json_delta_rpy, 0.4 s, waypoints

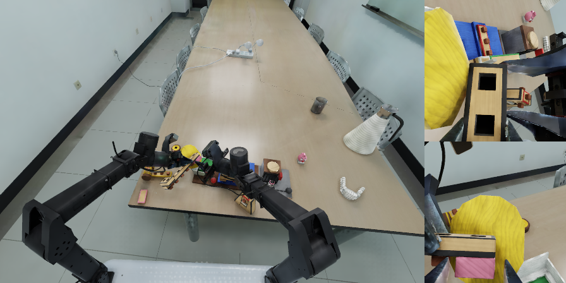R 393 -26 210, 51 82 -27, 85 -53 -1, 41. L 376 27 213, 32 -80 -51, -36 -60 71, 31. Camera -64 -69 820, 67 0 -74, 2 -100 2

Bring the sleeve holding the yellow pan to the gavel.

{"right": {"position": {"x": -33.8, "y": -49.6, "z": 19.0}, "rotation": {"roll": 0.2, "pitch": -0.7, "yaw": 0.5}, "grip": 0.59}, "left": {"position": {"x": 2.4, "y": 0.6, "z": 0.1}, "rotation": {"roll": 0.1, "pitch": -0.4, "yaw": 0.5}, "grip": 0.00}}
